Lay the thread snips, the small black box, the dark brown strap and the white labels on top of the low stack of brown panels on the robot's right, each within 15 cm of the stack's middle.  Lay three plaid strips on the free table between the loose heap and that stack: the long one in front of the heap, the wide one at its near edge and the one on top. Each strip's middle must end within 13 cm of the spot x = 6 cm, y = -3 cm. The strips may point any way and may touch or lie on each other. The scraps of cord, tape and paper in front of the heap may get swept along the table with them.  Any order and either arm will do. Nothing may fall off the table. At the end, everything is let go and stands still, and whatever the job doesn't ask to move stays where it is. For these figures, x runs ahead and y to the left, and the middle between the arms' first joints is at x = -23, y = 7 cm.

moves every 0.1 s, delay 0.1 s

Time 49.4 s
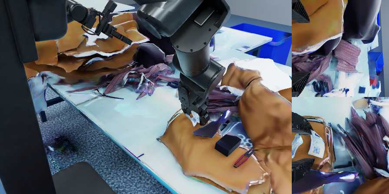C530 R548643453520587545571518432054e511523372 L478612587569558543553500415105e371574509

R500501500500500500517
R500501500500500500507
hold
hold
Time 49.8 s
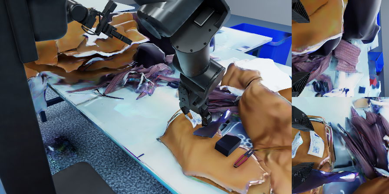C530 R548643453520587545571518432072e511523372 L478612587569558543553500415105e371574509

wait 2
R497487497
R494473495
R493465489
R492463487
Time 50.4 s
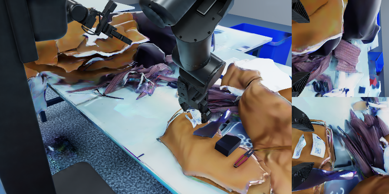C530 R547636451520587545571519432072e512515370 L478612587569558543553500415105e371574509

R492465482
R491467480
R491472481
R492476483
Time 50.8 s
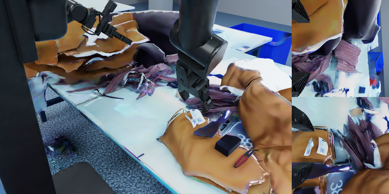C530 R545621445521587546571518432072e514496369 L478612587569558543553500415105e371574509

R494487490
R498496496
hold
hold
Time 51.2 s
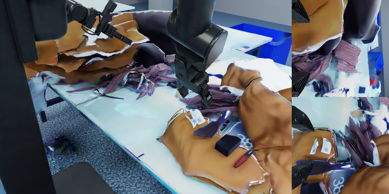C530 R543617442520587545571518432072e514488370 L478612587569558543553500415105e374574508

hold
L510504493498497503492
L519507486496493505492
L529505480495493504486
L529506481494493505489e535502502
L528506481494493506486e529500515
